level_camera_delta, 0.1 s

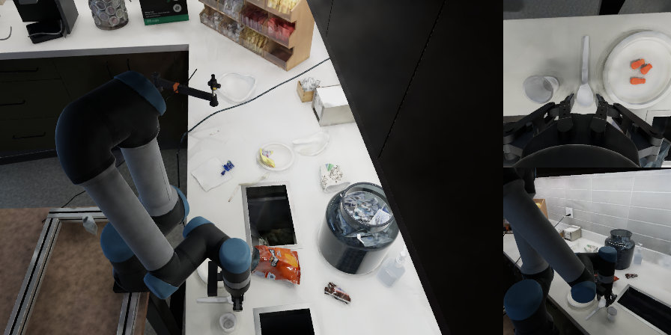R -32 1104 405, 0 100 0, -5 0 100, 45. Camera 1128, 1 77 64, 100 -1 0

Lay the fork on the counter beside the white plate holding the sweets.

R500468505500500500499
